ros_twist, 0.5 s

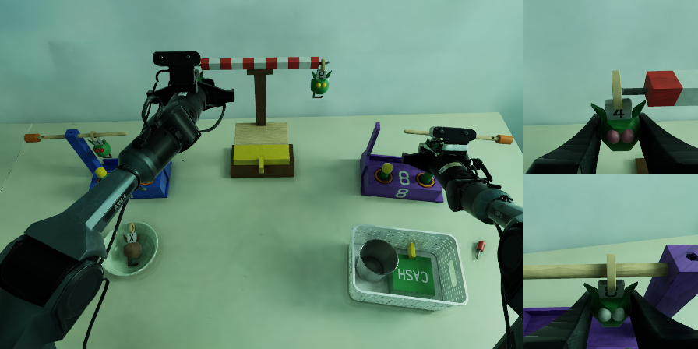R 528 -407 114, 87 -12 -48, -13 -99 0, 36. L 573 129 282, 91 1 -41, 0 -100 -1, 36. Camera 16 -12 766, 56 1 -83, 0 -100 -2

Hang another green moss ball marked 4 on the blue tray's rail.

right_twist: {linear: {x: -0.001, y: 0.000, z: -0.003}, angular: {x: 0.01, y: 0.01, z: 0.00}}
right_gripper: {position: 0.030}
left_twist: {linear: {x: 0.000, y: 0.023, z: 0.003}, angular: {x: 0.01, y: 0.01, z: 0.00}}
left_gripper: {position: 0.026}
